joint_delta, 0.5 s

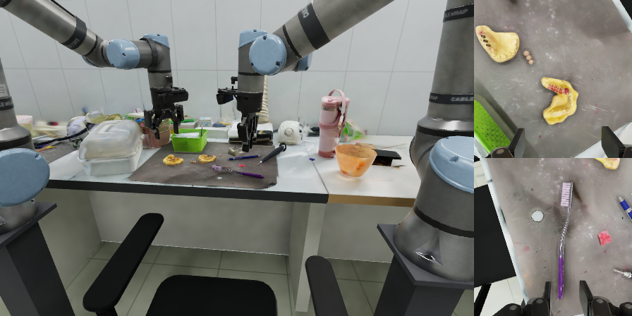R joints -20 -96 -116 -56 90 -5, 289 -89 106, 1 3 -100, 97 -26 0, 32. L joints -112 -94 -119 -57 90 -258, 377 204 103, 0 0 -100, -82 57 0, 78. Camera -430 -129 377, 91 9 -40, 10 -99 0

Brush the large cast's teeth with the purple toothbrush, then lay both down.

done
